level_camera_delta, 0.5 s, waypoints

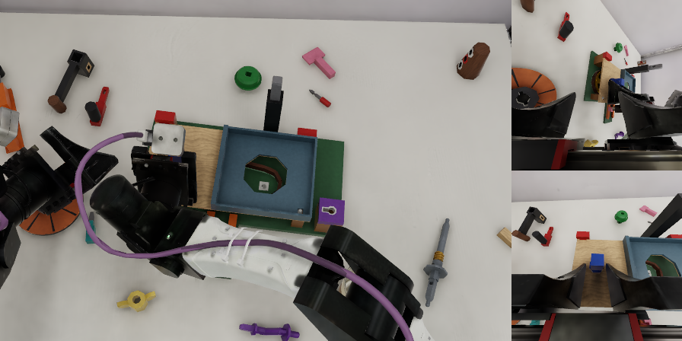R -100 779 401, 10 27 96, 100 0 -10, 43. L -226 750 367, 39 44 81, 69 -72 6, 91. Camera 863, 4 90 44, 100 -4 0

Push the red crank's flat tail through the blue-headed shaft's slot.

R502493499502502500502 L500500500500500500501
